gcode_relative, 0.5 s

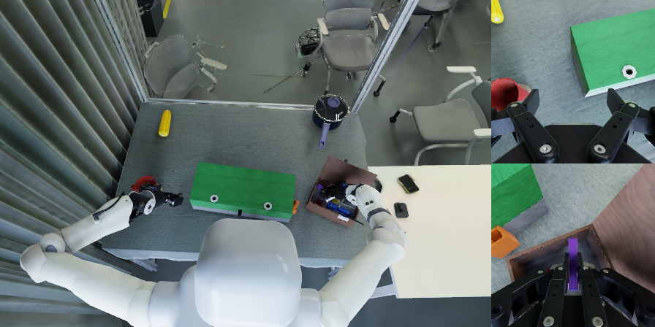R 493 -344 92, 41 41 -81, 70 -71 0, 12. L 393 276 243, 54 -21 -82, -35 -94 1, 86. Camera -22 -19 1273, 47 2 -88, 5 -100 1

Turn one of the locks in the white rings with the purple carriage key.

T1 G91 G1 X0.4 Y-0.1 Z96.4 A-0.2 B0.0 C0.1 S0.0
T2 G91 G1 X-0.4 Y1.7 Z0.4 A0.4 B0.3 C0.5 S85.8
